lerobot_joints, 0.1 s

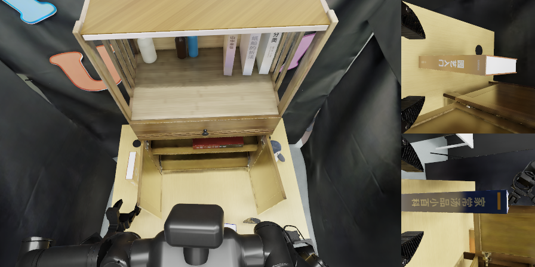R joints 24 -38 20 -51 -30 -69 75, 84 -225 127, 13 96 -24, 99 -13 0, 86. L joints 53 89 -32 -118 56 -45 39, 249 362 197, 81 -6 -58, -4 -100 5, 84. Camera 24 -26 1427, 44 0 -90, -3 -100 -2
{"right_j1.pos": 24.1, "right_j2.pos": -38.2, "right_j3.pos": 20.1, "right_j4.pos": -51.4, "right_j5.pos": -30.2, "right_j6.pos": -69.0, "right_j7.pos": 75.0, "right_grip.pos": 81, "left_j1.pos": 52.6, "left_j2.pos": 88.6, "left_j3.pos": -31.7, "left_j4.pos": -118.4, "left_j5.pos": 56.1, "left_j6.pos": -44.7, "left_j7.pos": 39.0, "left_grip.pos": 80}

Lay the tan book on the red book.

{"right_j1.pos": 24.1, "right_j2.pos": -38.2, "right_j3.pos": 20.1, "right_j4.pos": -51.4, "right_j5.pos": -30.2, "right_j6.pos": -69.0, "right_j7.pos": 75.0, "right_grip.pos": 81, "left_j1.pos": 49.8, "left_j2.pos": 86.5, "left_j3.pos": -29.4, "left_j4.pos": -117.8, "left_j5.pos": 57.3, "left_j6.pos": -39.4, "left_j7.pos": 37.8, "left_grip.pos": 81}
